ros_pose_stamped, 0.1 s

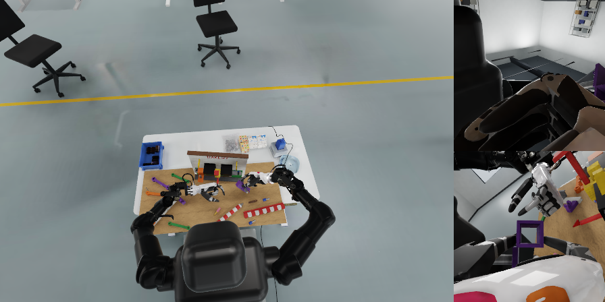R 395 -113 243, -36 91 -20, 78 18 -60, 29, tips -25 119 189, -26 169 196, -32 130 140, -50 131 137, -69 135 136. L 325 0 235, -65 -75 12, 75 -66 -9, 40, tips 26 117 191, 27 176 196, 33 132 138, 50 134 137, 68 137 134. Camera 8 -25 1314, 49 -1 -87, -2 -100 0
right_pose: {position: {x: 0.3952, y: -0.1134, z: 0.2428}, orientation: {x: -0.619, y: -0.464, z: -0.166, w: 0.612}}
right_gripper: {position: 0.0293}
right_thumb: {thumb_x: -0.0249, thumb_y: 0.1192, thumb_z: 0.1890}
right_index: {index_x: -0.0265, index_y: 0.1690, index_z: 0.1959}
right_middle: {middle_x: -0.0325, middle_y: 0.1298, middle_z: 0.1400}
right_ring: {ring_x: -0.0500, ring_y: 0.1308, ring_z: 0.1374}
right_little: {little_x: -0.0693, little_y: 0.1354, little_z: 0.1360}
left_pose: {position: {x: 0.3254, y: -0.0004, z: 0.2346}, orientation: {x: 0.591, y: 0.301, z: -0.694, w: 0.280}}
left_gripper: {position: 0.0402}
left_thumb: {thumb_x: 0.0259, thumb_y: 0.1171, thumb_z: 0.1910}
left_index: {index_x: 0.0266, index_y: 0.1760, index_z: 0.1962}
left_middle: {middle_x: 0.0328, middle_y: 0.1321, middle_z: 0.1385}
left_ring: {ring_x: 0.0498, ring_y: 0.1340, ring_z: 0.1369}
left_little: {little_x: 0.0683, little_y: 0.1367, little_z: 0.1345}

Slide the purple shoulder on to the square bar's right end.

right_pose: {position: {x: 0.4087, y: -0.1281, z: 0.2312}, orientation: {x: -0.655, y: -0.351, z: -0.188, w: 0.642}}
right_gripper: {position: 0.0000}
right_thumb: {thumb_x: -0.0250, thumb_y: 0.1191, thumb_z: 0.1891}
left_pose: {position: {x: 0.3254, y: -0.0004, z: 0.2347}, orientation: {x: 0.590, y: 0.301, z: -0.694, w: 0.281}}
left_gripper: {position: 0.0469}
